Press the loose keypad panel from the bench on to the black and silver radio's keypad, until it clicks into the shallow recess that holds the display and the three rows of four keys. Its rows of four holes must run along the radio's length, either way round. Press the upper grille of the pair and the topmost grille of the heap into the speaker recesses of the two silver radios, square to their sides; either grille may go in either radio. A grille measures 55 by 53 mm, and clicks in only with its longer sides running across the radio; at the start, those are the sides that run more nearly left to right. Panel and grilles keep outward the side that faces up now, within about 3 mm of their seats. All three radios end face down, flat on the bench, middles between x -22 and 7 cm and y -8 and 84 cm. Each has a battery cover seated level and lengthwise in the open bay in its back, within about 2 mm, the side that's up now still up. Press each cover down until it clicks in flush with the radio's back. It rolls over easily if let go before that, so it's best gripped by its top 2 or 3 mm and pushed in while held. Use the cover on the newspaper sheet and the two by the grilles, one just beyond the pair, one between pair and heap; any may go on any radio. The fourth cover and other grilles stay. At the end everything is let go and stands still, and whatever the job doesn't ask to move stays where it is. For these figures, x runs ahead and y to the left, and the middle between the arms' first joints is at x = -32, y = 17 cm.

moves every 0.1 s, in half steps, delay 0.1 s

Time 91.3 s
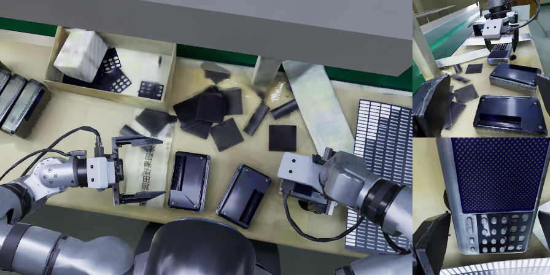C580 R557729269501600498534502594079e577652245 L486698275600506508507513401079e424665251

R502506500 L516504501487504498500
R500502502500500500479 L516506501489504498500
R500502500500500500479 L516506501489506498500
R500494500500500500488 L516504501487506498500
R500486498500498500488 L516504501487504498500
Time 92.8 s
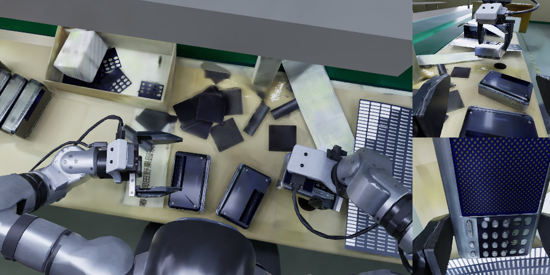C580 R554719270481598500538507592071e580648236 L494700276600503501501492400079e426668256

R465484510502502536490 L516492499493506495500
R467484510504502534490 L516492499493506495500
R465482510504502534490 L518490499493506495500
R465480510504502536490 L518488499495504495500
R467480510504500534490 L518488499495504495500
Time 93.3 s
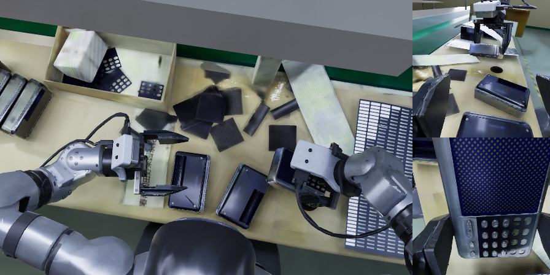C580 R547717271459591502538515591071e581649233 L496699276600501498499486401079e427669257

R467478510506500533490 L518486499495504495500
R465474508506500535490 L520482498495506495500
R468476506506502533490 L518482497495506495500
R467472506505502538490 L522480496495506495500
R462468505506502544490 L526476495495506493500
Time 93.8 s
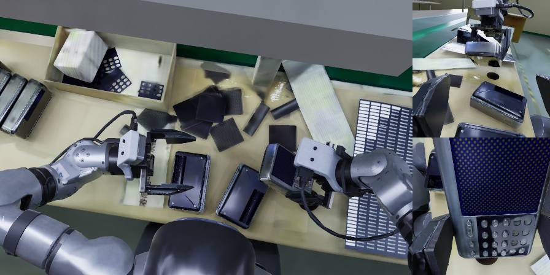C580 R541714272438579505535522591071e581651231 L499697276600499497496481402079e428669258

R458462505507502550490 L530472495493508493500
R458458503507502552490 L528470495493506493500
R464458504508502545490 L523472494495506493500
R466460504509502541490 L521474494497506492500
R470462501509502537490 L521476494497504494500
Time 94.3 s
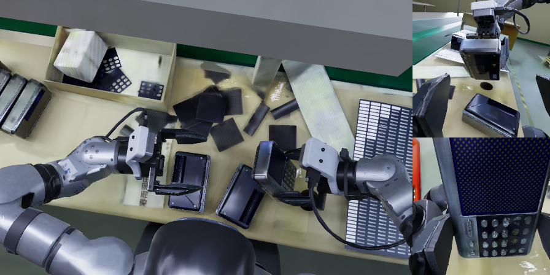C580 R533708272417555508528529591071e582653231 L503692276600495493492476403079e428668259

R469464499506502533490 L519476495497504494500
R472464501506502532490 L519476493497506494500
R472466501506502532490 L517478495499504496500
R475470498505502528490 L515480495499504496500
R477472498506502523490 L513482496501504496500
